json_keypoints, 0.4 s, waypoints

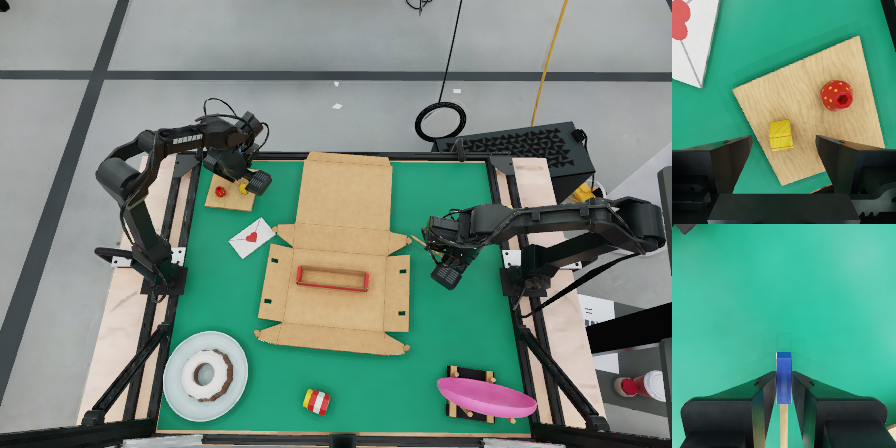R 34 -282 52, 0 1 -100, -80 60 0, 11. L 264 287 37, 0 1 -100, 48 88 1, 64. Camera -284 9 1012, 40 1 -91, 1 -100 -1
{"right": {"points": [33.3, -282.6, 171.8, 46.1, -291.0, 51.8, 21.1, -272.3, 51.8]}, "left": {"points": [264.5, 285.2, 157.4, 284.5, 324.0, 38.0, 244.0, 250.1, 36.9]}}

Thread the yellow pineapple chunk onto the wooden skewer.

{"right": {"points": [47.5, -270.6, 187.2, 56.1, -269.7, 67.1, 38.8, -259.6, 67.6]}, "left": {"points": [264.4, 285.2, 151.9, 284.4, 324.0, 32.5, 243.9, 250.1, 31.4]}}
